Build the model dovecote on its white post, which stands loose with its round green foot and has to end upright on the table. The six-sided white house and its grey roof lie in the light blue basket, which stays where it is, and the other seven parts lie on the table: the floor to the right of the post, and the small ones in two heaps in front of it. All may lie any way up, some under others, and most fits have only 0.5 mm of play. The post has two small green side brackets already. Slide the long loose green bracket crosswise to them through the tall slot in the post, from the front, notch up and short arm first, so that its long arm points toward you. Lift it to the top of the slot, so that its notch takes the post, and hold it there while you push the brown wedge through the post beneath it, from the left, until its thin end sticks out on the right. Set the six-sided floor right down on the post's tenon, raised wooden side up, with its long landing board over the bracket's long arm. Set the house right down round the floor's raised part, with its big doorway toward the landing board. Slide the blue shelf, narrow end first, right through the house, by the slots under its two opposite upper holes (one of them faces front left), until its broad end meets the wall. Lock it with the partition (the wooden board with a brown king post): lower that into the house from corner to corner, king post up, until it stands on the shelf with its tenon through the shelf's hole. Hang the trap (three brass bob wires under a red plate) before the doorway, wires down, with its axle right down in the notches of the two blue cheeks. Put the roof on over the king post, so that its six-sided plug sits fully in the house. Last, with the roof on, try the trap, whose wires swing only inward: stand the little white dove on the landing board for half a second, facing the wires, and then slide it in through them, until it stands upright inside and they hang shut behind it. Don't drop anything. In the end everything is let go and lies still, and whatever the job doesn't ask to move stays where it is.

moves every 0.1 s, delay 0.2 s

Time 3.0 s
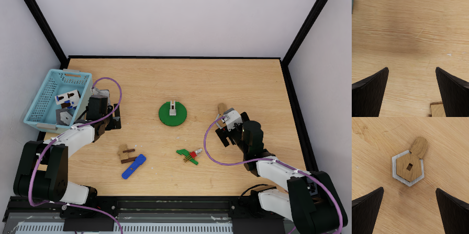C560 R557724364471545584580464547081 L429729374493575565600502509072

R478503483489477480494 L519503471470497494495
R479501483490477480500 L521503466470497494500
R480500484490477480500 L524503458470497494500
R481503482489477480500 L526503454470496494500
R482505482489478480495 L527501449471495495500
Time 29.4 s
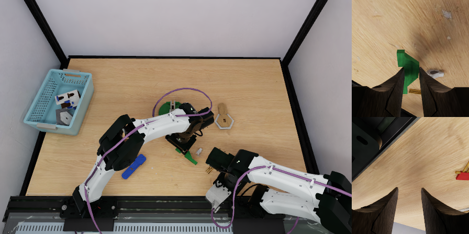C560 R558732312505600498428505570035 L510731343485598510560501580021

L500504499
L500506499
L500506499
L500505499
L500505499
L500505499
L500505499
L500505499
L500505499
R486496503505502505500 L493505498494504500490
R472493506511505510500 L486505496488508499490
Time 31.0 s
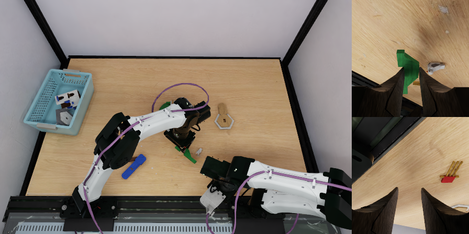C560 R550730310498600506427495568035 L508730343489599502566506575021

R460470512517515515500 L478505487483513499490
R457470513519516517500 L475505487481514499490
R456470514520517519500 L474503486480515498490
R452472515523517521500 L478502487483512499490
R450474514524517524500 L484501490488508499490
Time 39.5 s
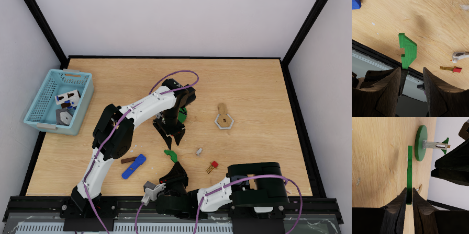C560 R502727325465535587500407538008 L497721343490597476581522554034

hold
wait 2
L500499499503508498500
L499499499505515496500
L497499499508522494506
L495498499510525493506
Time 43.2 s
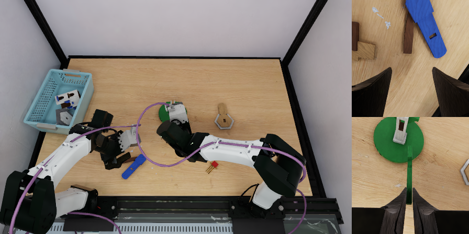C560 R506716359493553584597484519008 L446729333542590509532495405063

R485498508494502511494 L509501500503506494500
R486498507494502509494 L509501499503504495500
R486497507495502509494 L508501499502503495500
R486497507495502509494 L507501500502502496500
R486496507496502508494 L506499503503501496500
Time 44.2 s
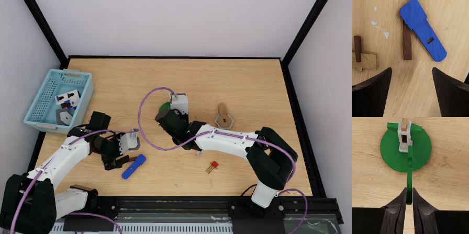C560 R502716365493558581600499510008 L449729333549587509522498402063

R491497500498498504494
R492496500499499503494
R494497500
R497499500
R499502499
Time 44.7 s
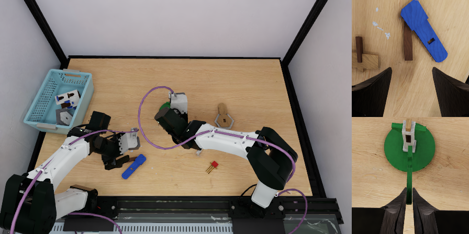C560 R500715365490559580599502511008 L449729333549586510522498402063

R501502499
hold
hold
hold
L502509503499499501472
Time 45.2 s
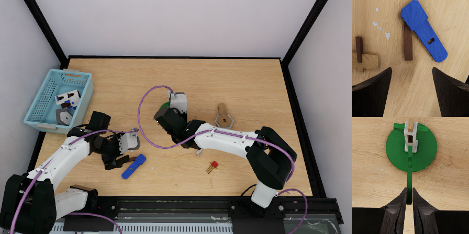C560 R500716365490559580599503511008 L449729333549586510522498402063

L504516505499498501472
L505521508499498501479
L504518507
L504514507
L503512507503500501500
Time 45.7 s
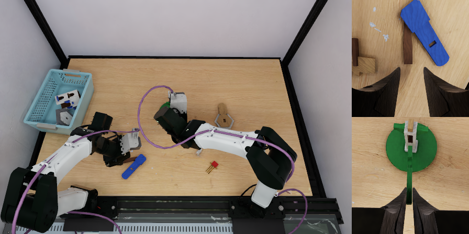C560 R500716365490559580599503511008 L449733334549587507524495403036

L502513505
L501513503
L501512503
L501512504
L501512503
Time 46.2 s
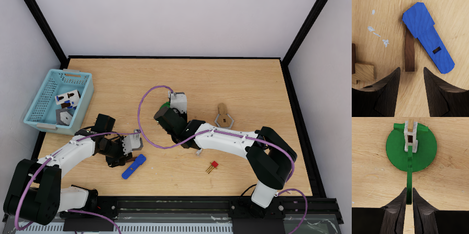C560 R500716365490559580599503511008 L450736335550586509524496403036

L500510503
L500506503
L499504503
L499503502
L499503501
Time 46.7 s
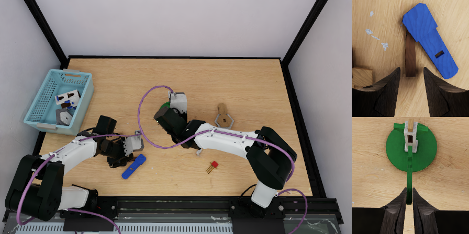C560 R500716365490559580599503511008 L451739335550586509524496403036

L498504500
L498503500
L498503500
hold
hold
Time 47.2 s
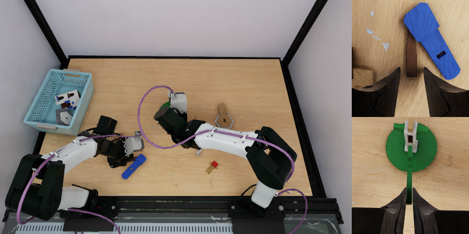C560 R500716365490559580599503511008 L451740335549587510524497403036

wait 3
L499502499
L497504498
L497504498
L497504498
L498504498
L498504498
L498504498
L498504498
L498504498
L498504498
L497504498
L497504498
L498504498
L498504498
L498504498
L498504498
L498504498500500500465
L498504498500500500465
L497504496499500500477
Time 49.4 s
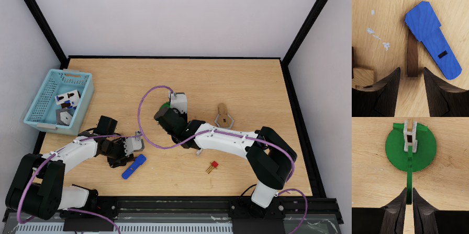C560 R500716365490559580599502511008 L450740336548587510524498403030

L496502495498500500486
L496502495498500500486
L497501495498500500486
L493500498
L490499503
L486497507
L483496511
L481495513
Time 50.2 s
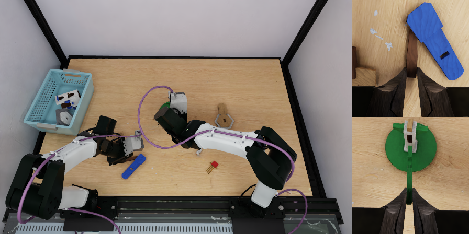C560 R500716365490559580599502511008 L450740337549586511524498403016

L482494514
L487484514
L491474515
L494465516
L494462515
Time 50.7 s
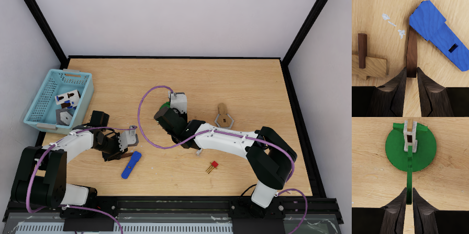C560 R500716365490559580599502511008 L445739341548587509525496403016

L494471508
L495481501
L497489497
L498491499
L498490502
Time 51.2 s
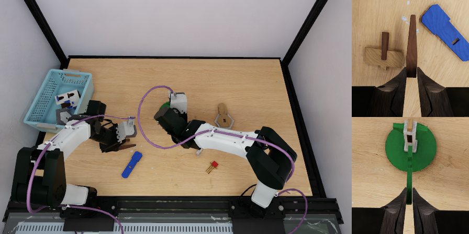C560 R500716365490559580599502511008 L444731345548587509524497403016

L498490503
L499490504
L500492504
L501495503
hold
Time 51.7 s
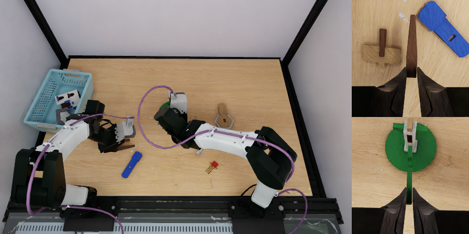C560 R500716365490559580599502511008 L443729345548587509524498403015

hold
L502501500
L502501500
hold
hold
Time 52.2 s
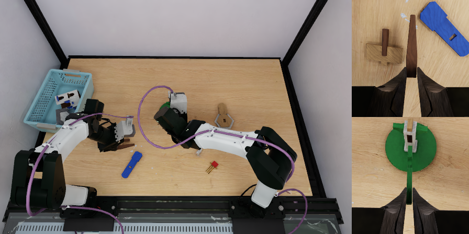C560 R500716365490559580599502511008 L443728345548587509523498403015

hold
hold
hold
L510500512498494496490
L520499523496488493490
L520498525496488493490
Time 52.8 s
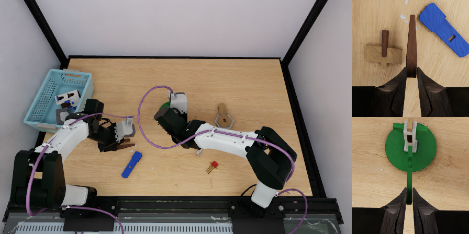C560 R500716365490559580599502511008 L443728345549587509523497403015

L525496531495485491490
L530495533495484489490
L526496527495486490490
L529496530495485489490
L531494532494483488490
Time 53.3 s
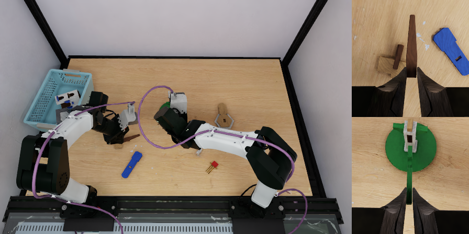C560 R500716365490559580599502511008 L450728356555583512539488409015

L527494528495486490490
L530494532495485489490
L531494532494483488490
L528495528495486490490
L531495532495485489490
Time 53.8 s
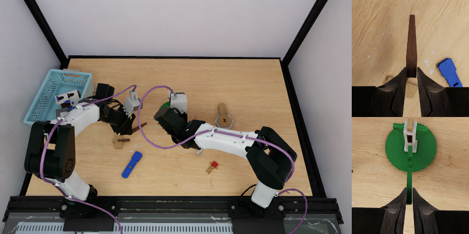C560 R500716365490559580599502511008 L457728364560578516551478417015

L532494534495484488490
L528493529496486490490
L529493531496486489490
L528493529496486489490
L529493531496486489490
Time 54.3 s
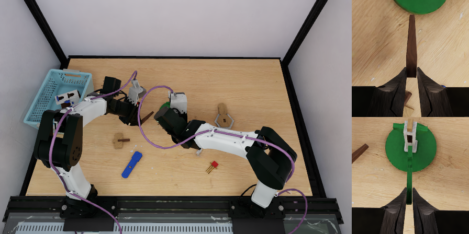C560 R500716365490559580599502511008 L466727375565572522562465430015

L523494524498490492490
L521494520499491493490
L519493518499492494490
L519494519500493494490
L518495518500494495490
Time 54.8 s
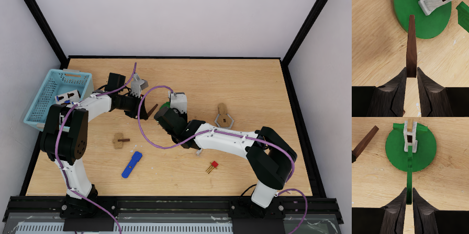C560 R500716365490559580599502511008 L471727382568568526567456440015

L516496516500494496490
L515496514500495496490
L515495514501495496490
L514496515501495496490
L513496513502496497490
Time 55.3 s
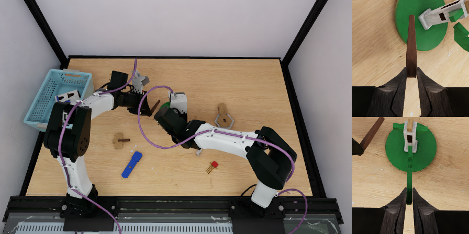C560 R500716365490559580599502511008 L474726385569566529569451446015

L512496511502497498490
L510496509503498499490
L509496508503499499490
L508497508503499500490
L508497508503500500490
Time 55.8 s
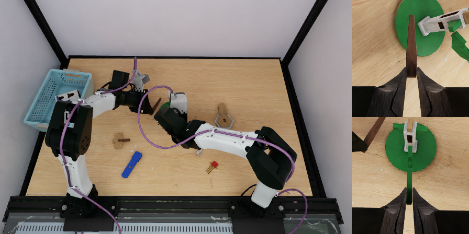C560 R500716365490559580599502511008 L476726387570565530569449450015

L506498507503500500490
L503499505
L500501503
L498502502
L498502501
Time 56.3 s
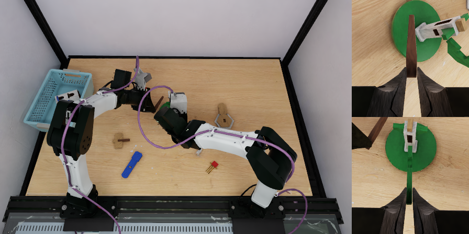C560 R500716365490559580599502511008 L478725389571563531568449448015

L498502500
L499502499
L499501499
hold
R500497506498496500494
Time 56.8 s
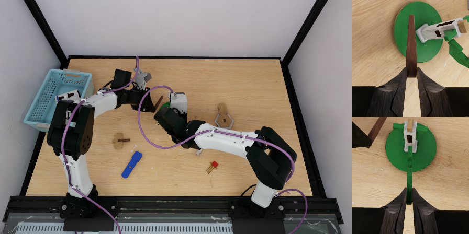C560 R500716365490559580599502511008 L478725389570563532569450448015

R501493512496492500494
R500494514496492500494
R499493515497493501494
R494492510498495502494
R490492505499495502494
R491493505499496502494
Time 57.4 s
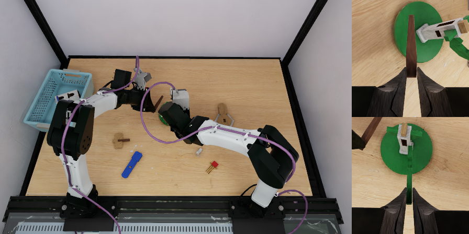C560 R502716368489562578599501514008 L478725389570563532569450448015

R492494504499497502494
R493494504499497502494
R493494504499498502494
R495496504
R499499504
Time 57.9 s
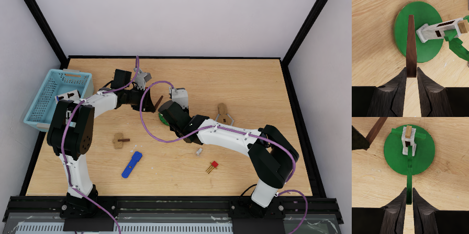C560 R501715368486562577599502517008 L478725389570563532569450448015

R502502503
R503502503
R503502502
R504501502
R503501502
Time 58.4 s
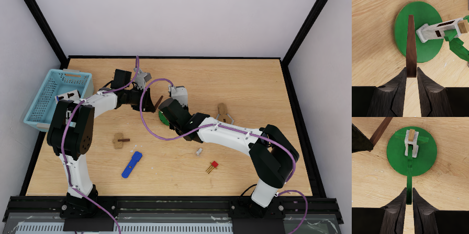C560 R501714369484563576598502518008 L478725389570563532569450448015

R503501501
R501501501501502500494
R498501501501503500494
R497501501501505499494
R496501502501507499494
R495503502501508499494
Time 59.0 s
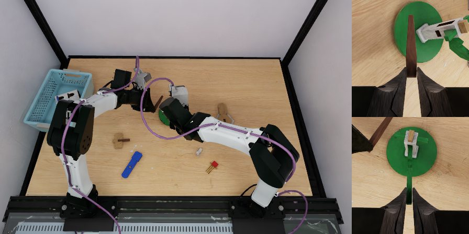C560 R501713369484563576598503518008 L478725389570564532569450448015

R496504503502509499494
R497504503502508499494
R498504502502507499494
R499504502502506499494
R499504502503505500494
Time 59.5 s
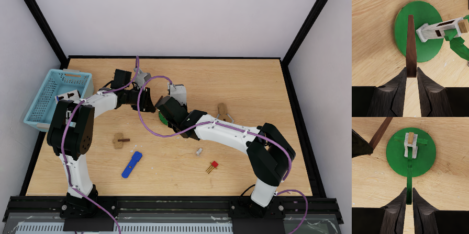C560 R500713370488564576599502514008 L478725389570564532569450448015

R499505502503505499494
R500504502502504499494
R500504502502503499494
R501503502
R500502500
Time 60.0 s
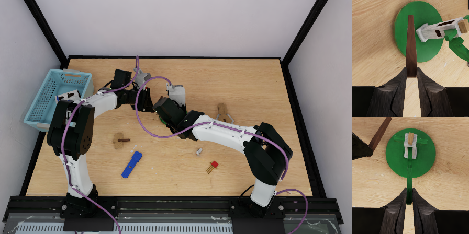C560 R499713370492562578599501510008 L478725389570564532569450448015

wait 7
R499501501500501500494
R498502501500503499494
R497502502500505499494
R495501503500506499494
R495501503499506499494
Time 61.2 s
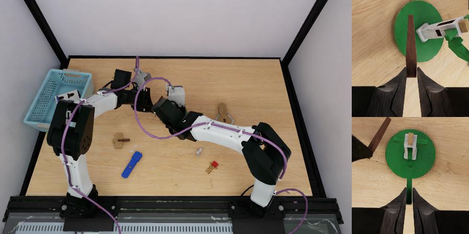C560 R499714370493561579600500508008 L478725389570564532569450448015

R495500502498506499494
R498499503498505500494
R501497505498503500494
R502497506
R501497507
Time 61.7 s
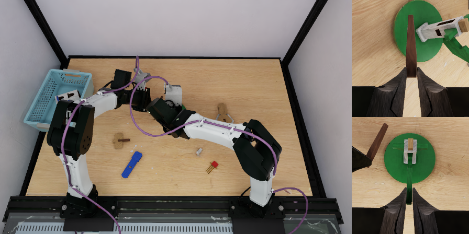C560 R497715373500560580600499501008 L478725389570564532569450449015

R501497510
R501498511
R501498508
R501498506497499499494
R501499506497498499494
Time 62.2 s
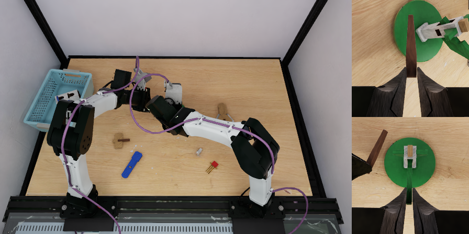C560 R497715376501560580600500499008 L478725389570564532569450449015

R501499507497499499494
R501499508497499500494
R501499510497499500494
R501499510497499500494
R502500509497498500494
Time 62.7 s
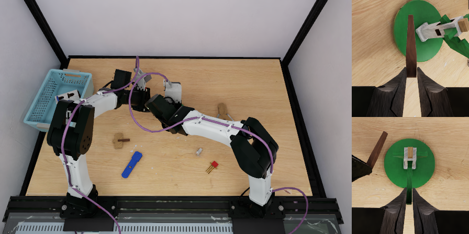C560 R497715376501560580600499499008 L478725389570564532569450449015

R502500507497498500494
R502500504497498500494
R502500501497498499494
R502500500497498499494
R501500499497498499494
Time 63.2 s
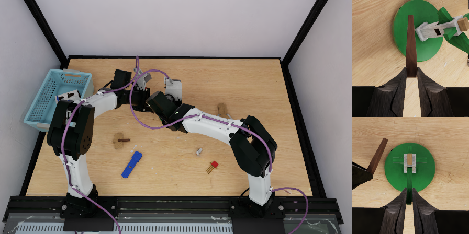C560 R497714379501560580600500498008 L478725389570564532569450449015

R501501498497498499494
R501501497498499499494
R501502497
R501501498
R501501498
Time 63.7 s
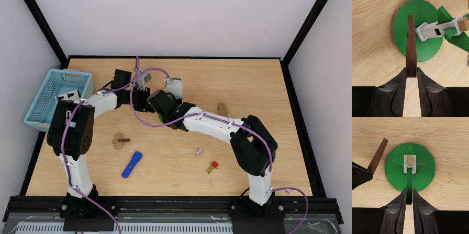C560 R497714379500561579600500500008 L478725389570564532569450449015

R501501498
hold
R500501499502499499494
R498502499504499499494
R498503500506499499494
R498503500508499499494
R500503502510500500494
R499503502510500501494
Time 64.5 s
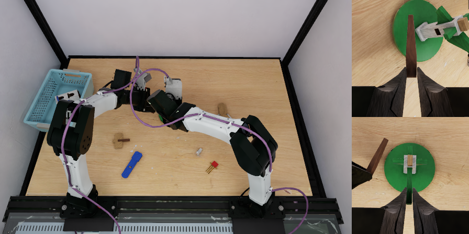C560 R497714379500560580600499501008 L478725389570564532569450449015

R498502502509499501494
R498501502508499501494
R498500502507499501494
R498499502507500501494
R498498501506500501494
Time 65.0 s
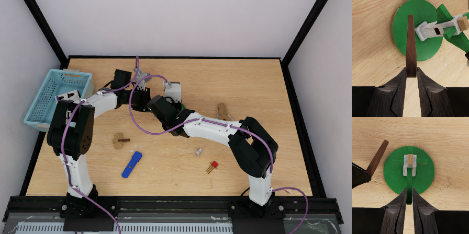C560 R497715379500553585600498501008 L478725389570564532569450449015

R498497501507500501494
R499498501508500501494
R499498501509500501494
R499498501510500501494
R499498501510500501494
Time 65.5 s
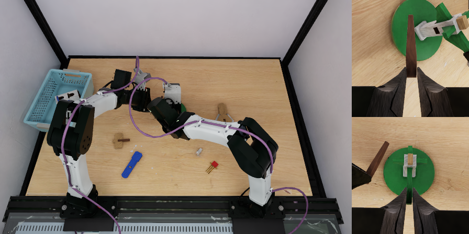C560 R497716380500549587600498501008 L478725389570564532569450449015

R499498501510500501494
R499497501510500501494
R499497500510500501494
R499497500510500501494
R499497501511500501494
